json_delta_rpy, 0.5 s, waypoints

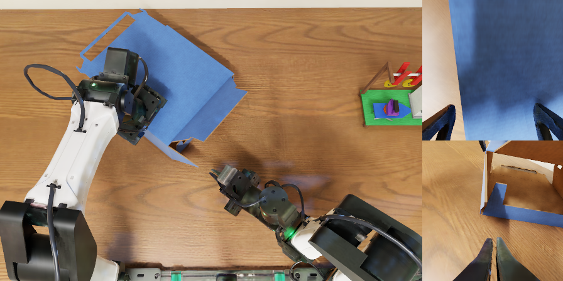R 243 26 76, 59 75 -29, 80 -58 15, 5. L 365 177 126, 25 -17 -95, 75 -58 31, 73. Camera 53 36 883, 32 0 -95, 0 -100 0

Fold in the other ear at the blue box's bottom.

{"right": {"position": {"x": -38.6, "y": 29.7, "z": 3.8}, "rotation": {"roll": -11.6, "pitch": -16.3, "yaw": 0.4}}, "left": {"position": {"x": -10.8, "y": 4.2, "z": -13.8}, "rotation": {"roll": 0.8, "pitch": 2.9, "yaw": -0.4}, "grip": 0.77}}
